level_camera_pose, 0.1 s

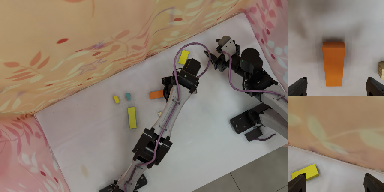R 262 1083 258, -62 47 63, 71 0 70, 60. L 95 1164 90, -20 98 -5, 20 -1 -98, 60. Camera 1227, 0 100 6, 100 0 0
R566771315438547563571500570060 L524791273480598495520499402060

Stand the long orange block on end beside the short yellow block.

L523796273480598495518499402060
